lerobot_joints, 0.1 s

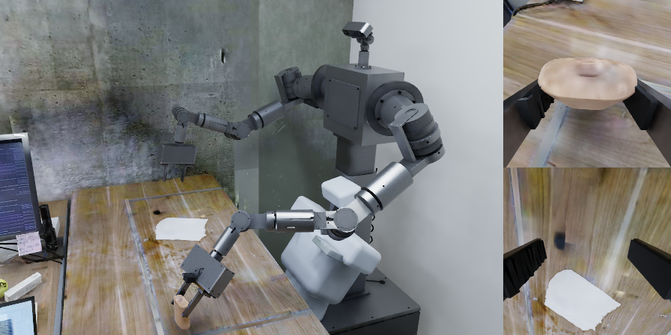R joints 160 -84 -81 -39 -18 99 83, 712 -306 139, 20 -4 -98, -97 -17 -19, 80. L joints 32 66 -49 -39 -8 55 -48, 854 559 85, 68 21 -71, 29 -96 0, 56. Camera 1023 1617 893, -32 -88 -34, -94 34 0
{"right_j1.pos": 160.3, "right_j2.pos": -83.6, "right_j3.pos": -80.8, "right_j4.pos": -39.5, "right_j5.pos": -17.6, "right_j6.pos": 98.9, "right_j7.pos": 82.7, "right_grip.pos": 83, "left_j1.pos": 31.8, "left_j2.pos": 65.6, "left_j3.pos": -48.8, "left_j4.pos": -38.8, "left_j5.pos": -8.0, "left_j6.pos": 54.9, "left_j7.pos": -48.2, "left_grip.pos": 59}

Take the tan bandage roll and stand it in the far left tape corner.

{"right_j1.pos": 160.3, "right_j2.pos": -83.6, "right_j3.pos": -80.8, "right_j4.pos": -39.5, "right_j5.pos": -17.6, "right_j6.pos": 98.9, "right_j7.pos": 82.7, "right_grip.pos": 84, "left_j1.pos": 31.8, "left_j2.pos": 65.6, "left_j3.pos": -48.8, "left_j4.pos": -38.7, "left_j5.pos": -8.0, "left_j6.pos": 54.8, "left_j7.pos": -48.2, "left_grip.pos": 48}
